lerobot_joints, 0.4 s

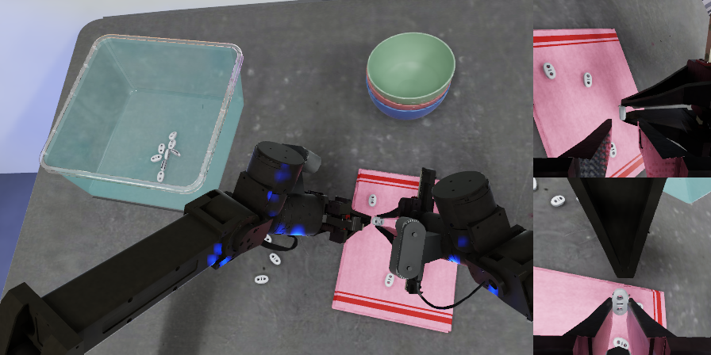R joints 33 85 46 -2 -16 -53, 317 -49 109, 45 63 -64, 87 -14 47, 11. L joints -34 94 63 -14 29 -24, 312 -12 132, 22 -75 -62, -46 -64 62, 19. Camera 2 -7 844, 47 17 -87, 7 -99 -15
{"right_j1.pos": 32.8, "right_j2.pos": 85.4, "right_j3.pos": 46.1, "right_j4.pos": -1.6, "right_j5.pos": -15.7, "right_j6.pos": -53.4, "right_grip.pos": 12, "left_j1.pos": -34.3, "left_j2.pos": 93.8, "left_j3.pos": 63.2, "left_j4.pos": -13.8, "left_j5.pos": 28.7, "left_j6.pos": -24.0, "left_grip.pos": 22}

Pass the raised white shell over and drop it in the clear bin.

{"right_j1.pos": 32.8, "right_j2.pos": 85.0, "right_j3.pos": 45.7, "right_j4.pos": -0.5, "right_j5.pos": -15.9, "right_j6.pos": -53.3, "right_grip.pos": 0, "left_j1.pos": -35.9, "left_j2.pos": 97.3, "left_j3.pos": 63.4, "left_j4.pos": -10.3, "left_j5.pos": 27.9, "left_j6.pos": -25.8, "left_grip.pos": 18}
